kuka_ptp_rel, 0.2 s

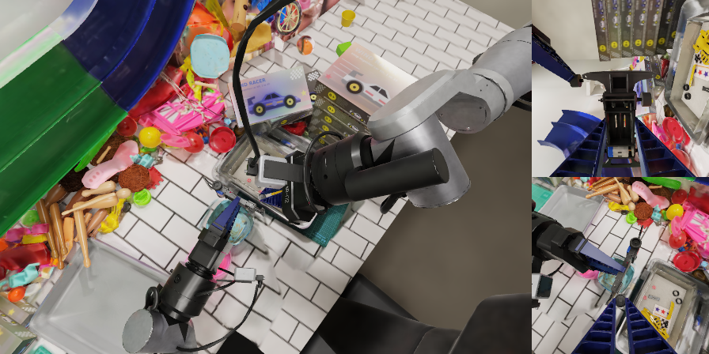R joints -74 -71 61 -133 -59 59 -41, 402 -68 275, 51 43 -75, 64 -77 0, 14. L joints -42 34 -45 -60 158 54 -62, 446 -31 212, 17 -98 0, 0 0 -100, 35. Camera 310 38 771, 22 -26 -94, -76 -66 1

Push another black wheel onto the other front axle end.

R: PTP_REL {A1 -0.11, A2 0.58, A3 0.22, A4 0.14, A5 0.36, A6 -0.26, A7 -0.76}
R: GRIP(0.0)
L: GRIP(0.0)
